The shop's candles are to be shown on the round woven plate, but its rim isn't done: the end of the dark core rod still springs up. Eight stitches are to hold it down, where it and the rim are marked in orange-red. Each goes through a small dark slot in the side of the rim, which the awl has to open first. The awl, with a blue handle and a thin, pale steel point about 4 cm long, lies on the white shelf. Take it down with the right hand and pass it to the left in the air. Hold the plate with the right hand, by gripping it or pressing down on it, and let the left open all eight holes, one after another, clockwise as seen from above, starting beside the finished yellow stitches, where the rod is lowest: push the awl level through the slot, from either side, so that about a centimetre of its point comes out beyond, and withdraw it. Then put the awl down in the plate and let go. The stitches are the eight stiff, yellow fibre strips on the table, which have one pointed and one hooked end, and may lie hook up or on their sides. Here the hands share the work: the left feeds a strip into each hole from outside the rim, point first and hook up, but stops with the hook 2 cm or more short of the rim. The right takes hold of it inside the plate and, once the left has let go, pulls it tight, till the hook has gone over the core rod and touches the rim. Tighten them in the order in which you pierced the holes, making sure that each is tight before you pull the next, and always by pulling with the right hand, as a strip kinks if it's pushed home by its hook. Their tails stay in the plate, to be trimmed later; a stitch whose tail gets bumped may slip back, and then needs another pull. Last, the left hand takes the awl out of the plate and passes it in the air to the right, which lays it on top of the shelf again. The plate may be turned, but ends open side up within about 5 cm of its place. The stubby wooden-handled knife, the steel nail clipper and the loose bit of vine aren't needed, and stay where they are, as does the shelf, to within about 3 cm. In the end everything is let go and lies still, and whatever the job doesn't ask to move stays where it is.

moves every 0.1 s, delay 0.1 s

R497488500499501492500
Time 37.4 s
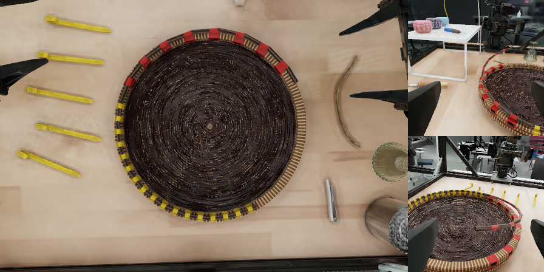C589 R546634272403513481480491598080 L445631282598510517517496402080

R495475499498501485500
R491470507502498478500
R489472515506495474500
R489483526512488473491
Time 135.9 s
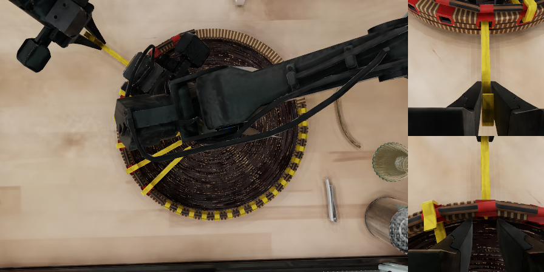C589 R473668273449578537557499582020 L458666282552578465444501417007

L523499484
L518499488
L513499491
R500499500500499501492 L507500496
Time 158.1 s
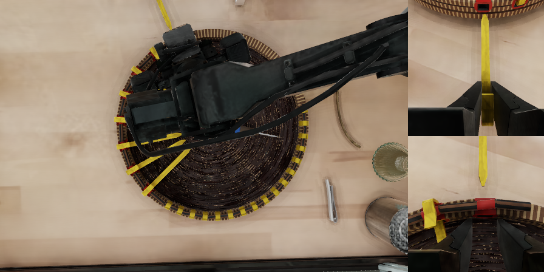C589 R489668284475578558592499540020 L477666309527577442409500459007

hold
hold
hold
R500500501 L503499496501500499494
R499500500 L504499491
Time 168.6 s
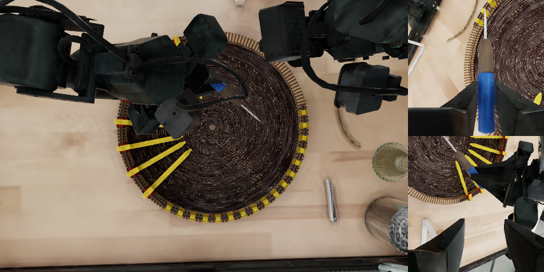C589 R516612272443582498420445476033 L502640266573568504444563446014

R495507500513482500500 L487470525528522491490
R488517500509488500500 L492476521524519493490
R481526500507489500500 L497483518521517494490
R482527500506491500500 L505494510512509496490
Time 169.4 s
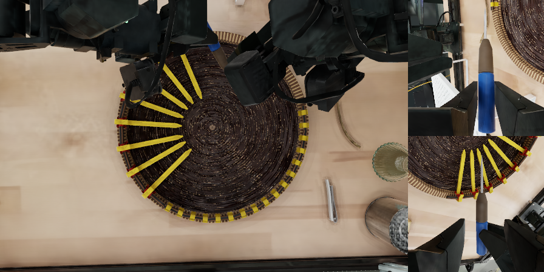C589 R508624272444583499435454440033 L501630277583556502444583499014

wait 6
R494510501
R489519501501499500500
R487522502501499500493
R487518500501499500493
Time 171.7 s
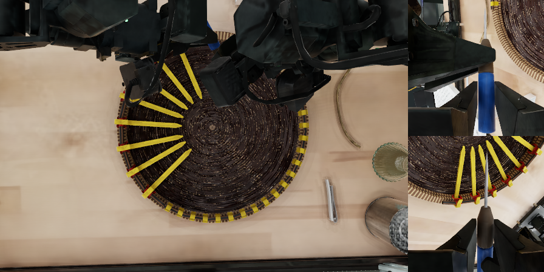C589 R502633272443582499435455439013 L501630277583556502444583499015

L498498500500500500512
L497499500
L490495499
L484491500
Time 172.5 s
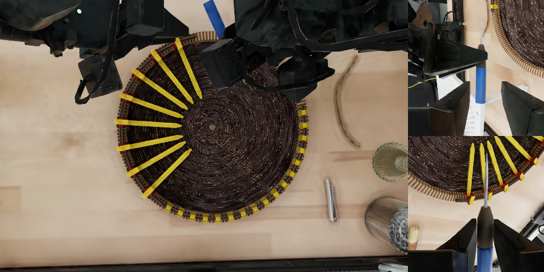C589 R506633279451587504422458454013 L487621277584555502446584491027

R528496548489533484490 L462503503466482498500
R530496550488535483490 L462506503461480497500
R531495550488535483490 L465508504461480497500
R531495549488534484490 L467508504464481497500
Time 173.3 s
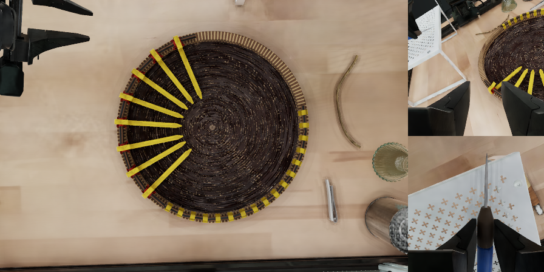C589 R528630318497600501410497544013 L460624281589545500485531406027

R510517516498505497490 L474508503471485498500
R505515509 L480507502477488499500
R501510502 L490504501489494500500
R501506500 L496503501496498500500
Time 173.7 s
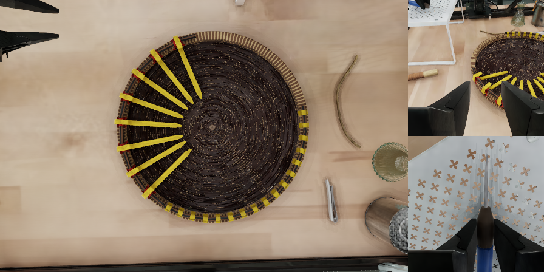C589 R530636322500600499412500548013 L451626282590543502503499400027

R501502500 L499501500
hold
R500499500500500500520
R500499500500500500520
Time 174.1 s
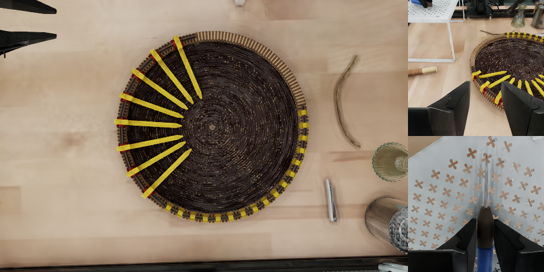C589 R530636322500600499412500548014 L451626282590543502503500400027

R500499500500500500516
R500499500
R500492500
R500487500
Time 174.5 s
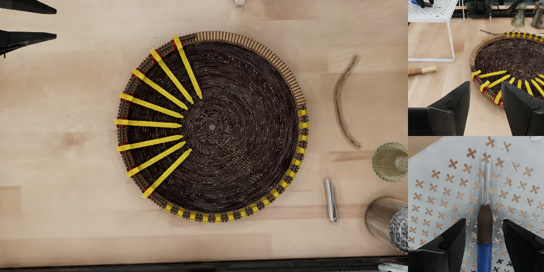C589 R530635322499600499412500548031 L451626282590543502503499400027

R497479494502500503500
R494475488503500506500
R491476487503500507500
R492481488502500506500
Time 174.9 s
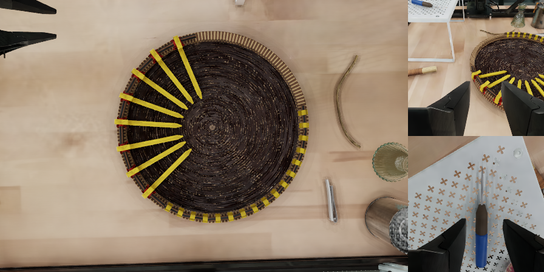C589 R528628319495600501412495547031 L451626282590543502503499400027

R495490493502500504500
R499496498
hold
hold
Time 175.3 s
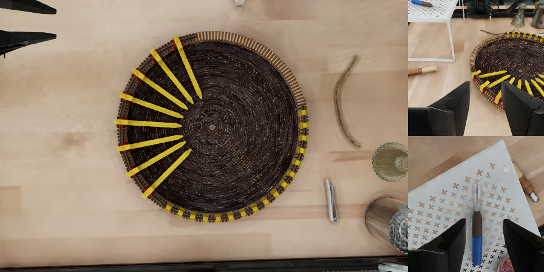C589 R527624317490599503412490547031 L451626282590543502503499400027

hold
hold
hold
hold
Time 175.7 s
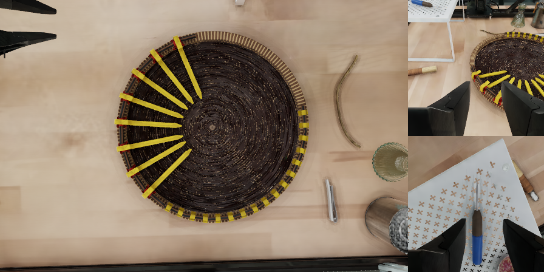C589 R527624317490599503412490547031 L451626282590543502503499400027

hold
hold
hold
hold
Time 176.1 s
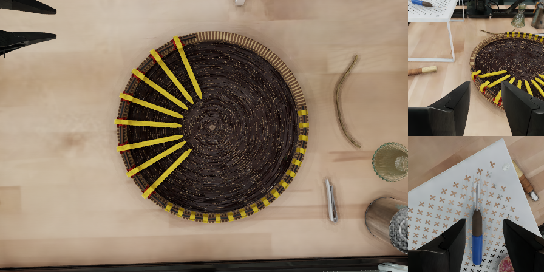C589 R527624317490599503412490547031 L451626282590543502503499400027

hold
hold
hold
hold
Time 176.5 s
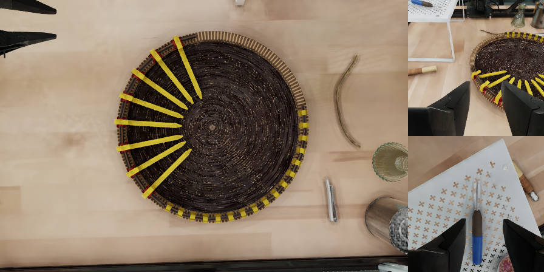C589 R527624317490599503412490547031 L451626282590543502503499400027

done
